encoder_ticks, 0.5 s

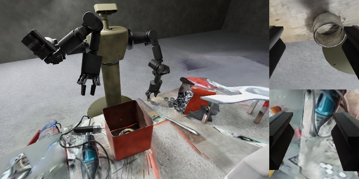R joints 9 84 32 -77 61 136 -136, 450 -280 387, 27 -36 -89, -11 91 -40, 37. L joints -117 -86 142 -105 -46 129 -63, 280 263 55, -32 7 -95, -16 -99 -2, 54. Camera 1097 -350 821, -73 39 -56, 47 88 0
2146,3000,2407,1173,2738,3591,498,37,711,1068,3669,849,1530,3512,1331,54

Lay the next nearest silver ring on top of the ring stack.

2146,3000,2407,1173,2738,3591,498,38,576,1352,3777,843,1362,3272,1235,56
